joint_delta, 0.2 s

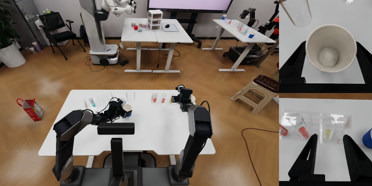R joints -7 107 -63 -12 6 -4, 474 -377 155, 82 0 -57, 0 -100 0, 41. L joints -41 116 -57 -31 3 -1, 385 6 121, 68 -54 -50, -63 -78 0, 75. Camera -120 -69 856, 67 -2 -74, -1 -100 2

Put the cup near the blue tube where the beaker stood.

R500499499500501500501 L495522505471495497498
